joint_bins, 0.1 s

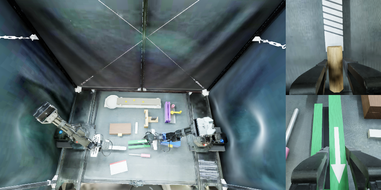R joints 2 15 48 -3 -33 2, -32 -17 43, -8 84 -53, 100 10 0, 23. L joints -33 -26 65 10 41 -39, -82 302 55, 0 -22 -98, -100 3 0, 22. Camera -218 -1 1239, 44 -1 -90, 2 -100 2

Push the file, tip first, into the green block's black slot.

128 128 129 128 127 128 84 127 131 129 133 123 115 0
